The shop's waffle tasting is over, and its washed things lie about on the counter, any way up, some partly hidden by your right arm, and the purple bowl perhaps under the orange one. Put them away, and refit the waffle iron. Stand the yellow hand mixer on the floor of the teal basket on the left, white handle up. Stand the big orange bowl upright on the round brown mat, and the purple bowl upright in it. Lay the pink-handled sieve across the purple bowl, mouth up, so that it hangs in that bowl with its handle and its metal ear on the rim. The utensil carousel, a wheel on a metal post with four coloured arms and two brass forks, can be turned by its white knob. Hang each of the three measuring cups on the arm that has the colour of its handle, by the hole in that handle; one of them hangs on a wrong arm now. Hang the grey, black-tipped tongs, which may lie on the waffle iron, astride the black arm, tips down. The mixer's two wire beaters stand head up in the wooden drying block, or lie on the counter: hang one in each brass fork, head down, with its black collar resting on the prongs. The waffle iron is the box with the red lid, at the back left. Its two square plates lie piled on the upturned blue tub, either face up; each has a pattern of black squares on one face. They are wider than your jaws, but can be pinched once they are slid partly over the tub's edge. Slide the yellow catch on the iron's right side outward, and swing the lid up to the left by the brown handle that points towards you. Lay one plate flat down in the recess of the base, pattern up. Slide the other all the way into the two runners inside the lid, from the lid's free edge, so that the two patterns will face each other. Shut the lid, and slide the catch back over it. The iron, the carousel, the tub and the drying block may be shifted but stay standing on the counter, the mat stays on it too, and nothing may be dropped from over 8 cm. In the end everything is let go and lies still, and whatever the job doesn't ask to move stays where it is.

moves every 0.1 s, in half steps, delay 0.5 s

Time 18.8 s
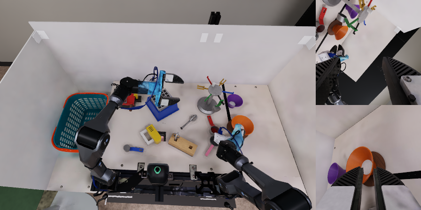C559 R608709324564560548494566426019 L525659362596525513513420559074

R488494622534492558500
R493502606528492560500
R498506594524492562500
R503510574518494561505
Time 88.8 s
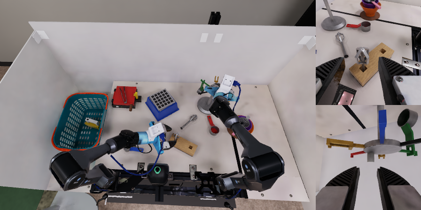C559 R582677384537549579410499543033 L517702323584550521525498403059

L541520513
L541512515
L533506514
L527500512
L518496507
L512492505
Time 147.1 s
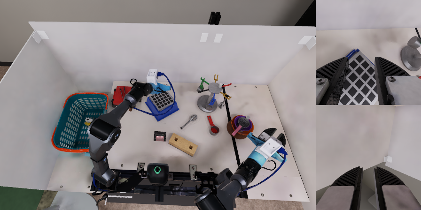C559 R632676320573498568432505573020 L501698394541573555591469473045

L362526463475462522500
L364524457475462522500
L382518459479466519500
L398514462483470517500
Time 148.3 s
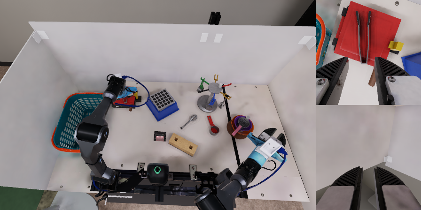C559 R632676320573498568432505573020 L446705383493594534597498526045

L504504500
L504504500
hold
hold
hold
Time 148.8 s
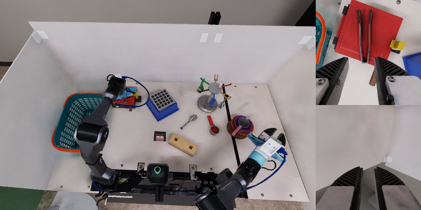C559 R632676320573498568432505573020 L446706382492594533596498526045

hold
L499520508
L501538514
L499546516
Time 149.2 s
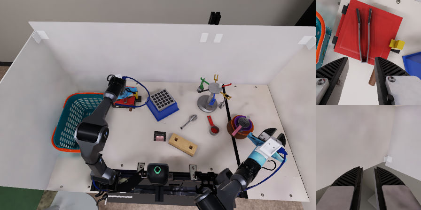C559 R632676320573498568432505573020 L446706382492594533596499526045

L497546516
L495534516
L493522514
L493512510
L494506506
L494502504500498498460
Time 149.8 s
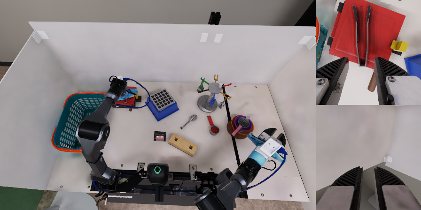C559 R632676320573498568432505573020 L447711383492594532597499526045

L494502504500498498460
L494500504500498498470
L496500504500498498481
L498500502500498498481
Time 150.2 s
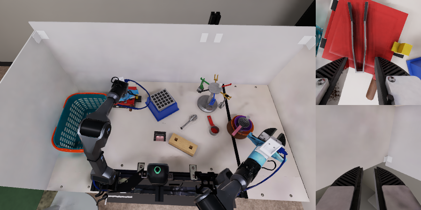C559 R632676320573498568432505573020 L447715385493594533597499525045

L500500502500500498481
L500482502
L500464502
L504450498
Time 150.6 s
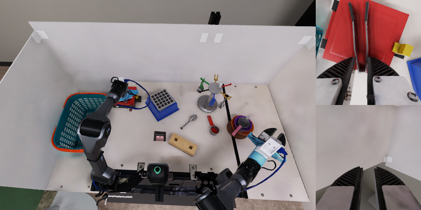C559 R632676320573498568432505573020 L447715385493594533597499526020

L506442496
L506454496
L504466496
L504476496
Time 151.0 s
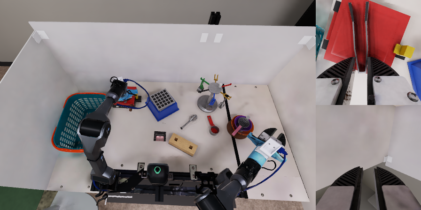C559 R632676320573498568432505573020 L446714385493594533596498526020

L504480498
L504480498
L504480498
L504484498
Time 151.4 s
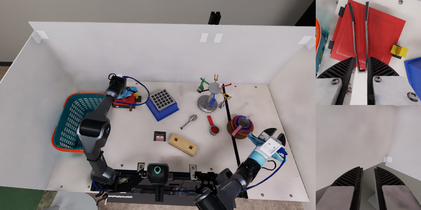C559 R632676320573498568432505573020 L446709386492595531596499527020

L504488500
L504494500
hold
hold
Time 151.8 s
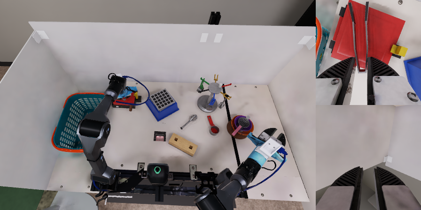C559 R632676320573498568432505573020 L446708385493595531596499527020

hold
hold
hold
hold
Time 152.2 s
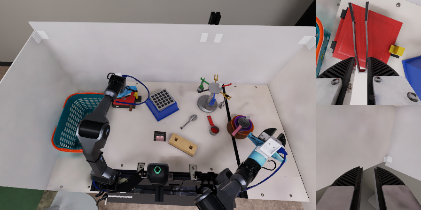C559 R632676320573498568432505573020 L446707385493594533596498527020

L532494496501492486490
L565488492502486472490
L597478488501478458490
L611470485501474450490
L617464481497472448490
L618458479495472446490
L618454475491472445490
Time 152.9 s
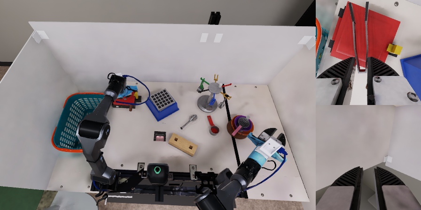C559 R632676320573498568432505573020 L449706385496594533596495528020

L618452473489474445490
L616450471485476445490
L616450471483478445490
L616450473481478445490
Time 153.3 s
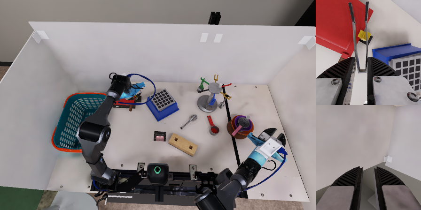C559 R632676320573498568432505573020 L466702382516593533587471540020

L616450473479480447490
L614452479477480446490
L611452483475480446490
L607460491473480448490
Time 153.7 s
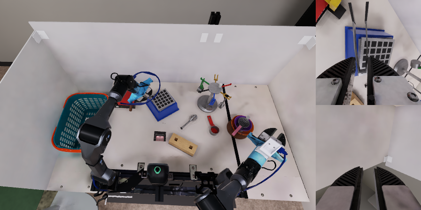C559 R632676320573498568432505573020 L486694378538587532568450554020

L605468495471480448490
L600480502467478452490
L596488508465478452490
L589498514463476456490
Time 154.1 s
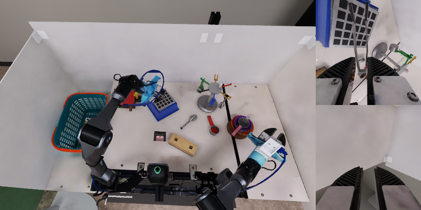C559 R632676320573498568432505573020 L505686372559576527546441566020

L585502519463474458490
L577510523458472459490
L572514527458472461490
L564522528456472463490
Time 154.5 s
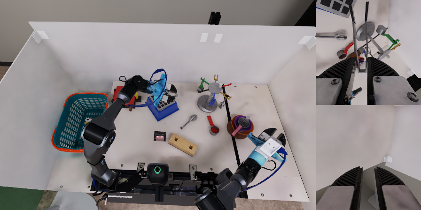C559 R632676320573498568432505573020 L522680370576561524522442579020

L558528530454470465490
L550534529454470469490
L544538531454470473490
L536534526463478480490
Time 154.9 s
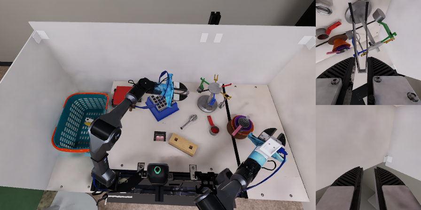C559 R632676320573498568432505573020 L536678372586546524498456590020

L531528522473484486490
L521520515484490493490
L511510511490494495490
L504506506494496498490
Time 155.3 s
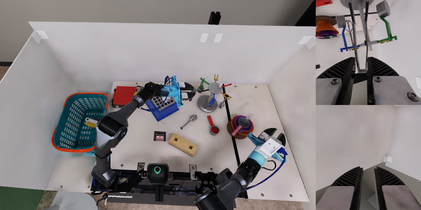C559 R632676320573498568432505573020 L546680376589535529477478595020

L502508506
L500510506
L502510506
L502508504
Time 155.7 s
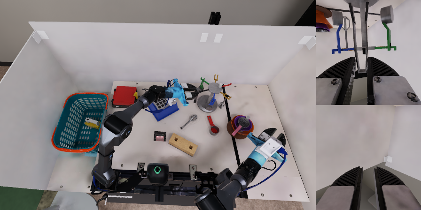C559 R632676320573498568432505573020 L550684379589532532469492595020

L500506502
hold
hold
hold
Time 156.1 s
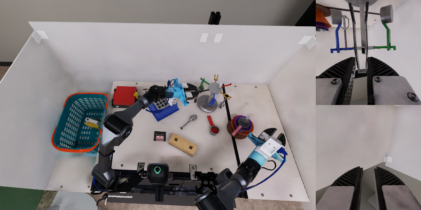C559 R632676320573498568432505573020 L551684379589532533468493594020

L504500500
L506500502
L510500503
L512500503
L512500503
L510502503
L512502503
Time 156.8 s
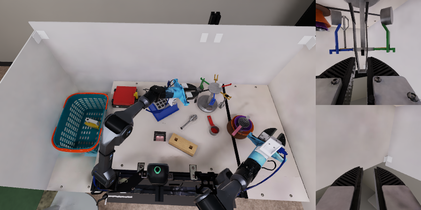C559 R632676320573498568432505573020 L551685380589532533467495594020

L512502503
L518504503
L520504503
L522506505
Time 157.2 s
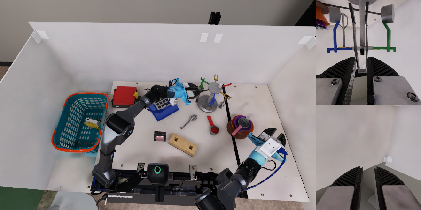C559 R632676320573498568432505573020 L553684381589532533466496594020

L524506506
L516512505
L508518502
L502524502
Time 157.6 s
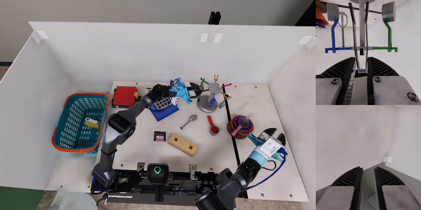C559 R632676320573498568432505573020 L555684381589532533466496594020

L500524502
L500520500
L500520498
L500522498
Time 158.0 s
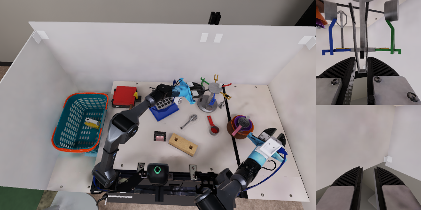C559 R632676320573498568432505573020 L559685382589532533467496594020

L498520498
L498524498
L498524498
L498522498
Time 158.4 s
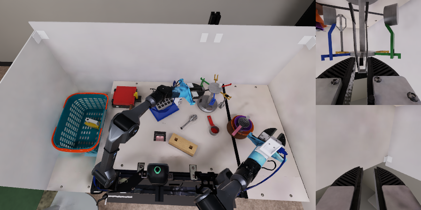C559 R632676320573498568432505573020 L559688382589532533466496594020

L498518498
L498512498
L500508498
L500508498
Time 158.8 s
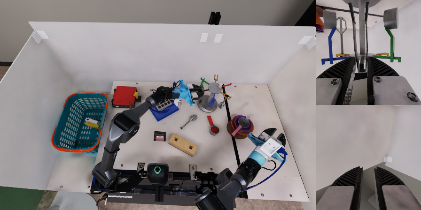C559 R632676320573498568432505573020 L559690382589532533466495594020

L500508498
L500506498
L500504498
L498504498
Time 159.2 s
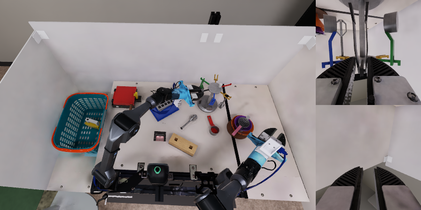C559 R632676320573498568432505573020 L559691382589532533466495594020

L498504498
hold
hold
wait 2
R492492532498486500500 L500498500500500500515
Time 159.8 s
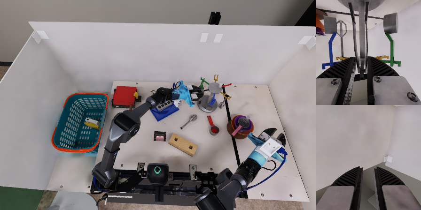C559 R632676320573498568432505573020 L559692382589532533467495594020

R482484565498474502500 L500498500500500500515
R468472602496460504500 L500498500500500500512
R458464622496452504500
R450470627494448506506 L478492497
R442484627490448507506 L458486491
R434492624488448507506 L447480487
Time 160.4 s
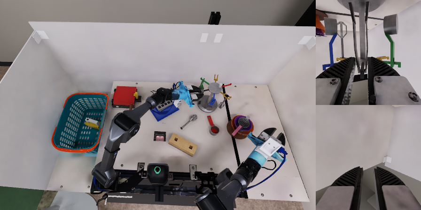C559 R631676322571499570430505571020 L559692382589533533467495594027

R428498622486450507500 L443474488
R423504615486452507505 L460478493
R419510611484452507500 L480486497
R415520605482454507506 L492492499
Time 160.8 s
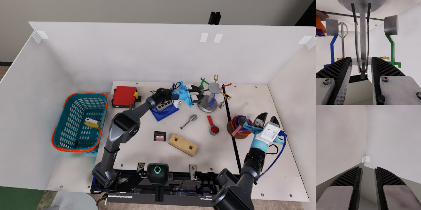C559 R624671340550503586414504550024 L558693381588533533467495594033

R411524601482456505500 L498496498
R408532592480458505500 L498496498
R406536586480460503500 L498494498
R417534571482466501500 L498496500
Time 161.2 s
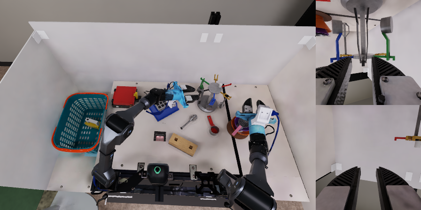C559 R612671360522512597403503522030 L550690380588533533466494594033

R430532556484472499500 L498496500
R462520534490484499500
R485510517494494500500
R499502508
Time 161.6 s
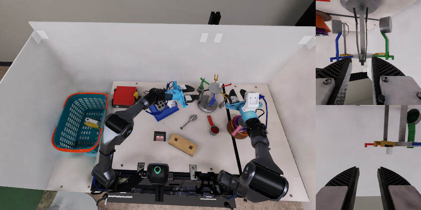C559 R596676376495522597400500495035 L550690380588533533467495594033

R506498506
R508498506
R508500506
R506500504
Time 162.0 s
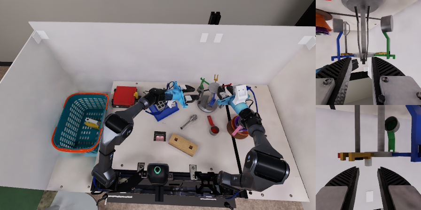C559 R584680384480529594402498479035 L550689379589533533467495594033

R504502502
hold
hold
hold
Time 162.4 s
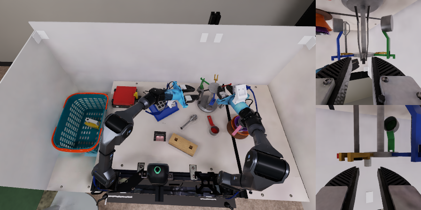C559 R584680384480529593402498479035 L550689379589533533467495594033

hold
R495504520
R491510540
R489512545
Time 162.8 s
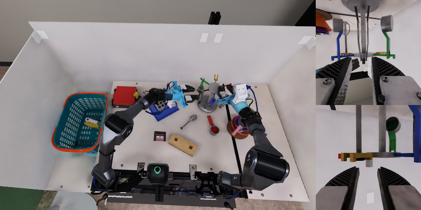C559 R585680385480530593402498480035 L550689379589533533467495594033

R491510544
R496504528
R499498514
R500496504504500500495
R500494502504500500495
R500496502502500500495
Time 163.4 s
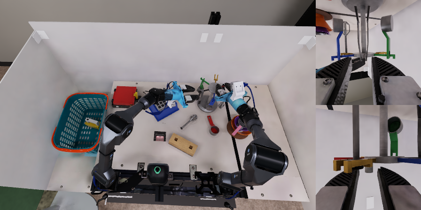C559 R584683390480531593402498479035 L550689379589533533467495594033

R498496500502500500495
R498496500502500500495
R498498500502500500495
R498498500502498500495
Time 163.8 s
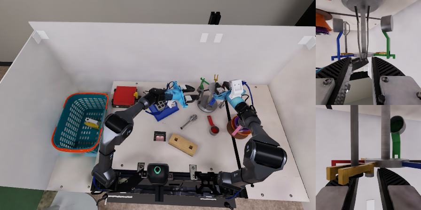C559 R583684393480531593402498480032 L550689379589533533467495594033

R498500500500498500495
R498500498500498500495
R498502500500500500495
R500502500500500500495
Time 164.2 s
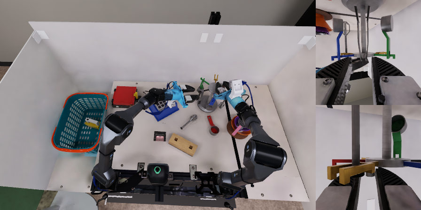C559 R584683393481530593402499480025 L550689379589533533467495594033

R500502498498500500495
R502502498498500500495
R502502498500502500495
R502502500500502500495
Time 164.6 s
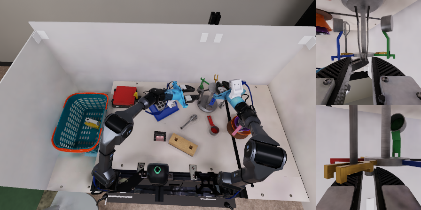C559 R583683393480529593402499479019 L550689379589533533467495594033

R502502498498500500509
hold
hold
hold
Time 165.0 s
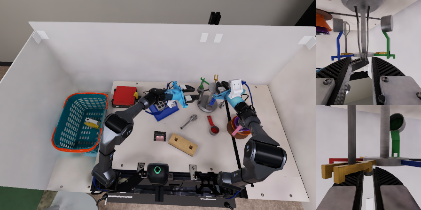C559 R582683393480529593402499479016 L550689379589533533467495594033

R506504492
R511504487
R509506481
R509506477
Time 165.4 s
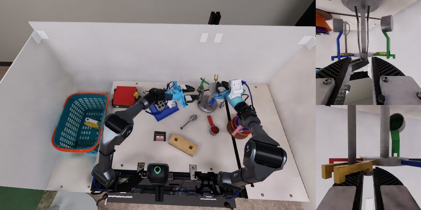C559 R582683393479529593402499479016 L550689379589533533467495594033

R508506474
R504506474
R500506476
R496506476
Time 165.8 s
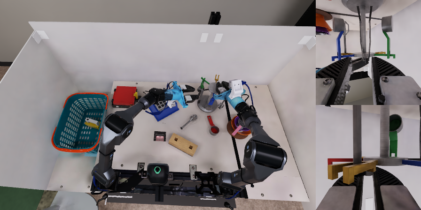C559 R583683392479530593402499478016 L550689379589533533467495594033

R493506478
R491506479
R489506483
R487506485
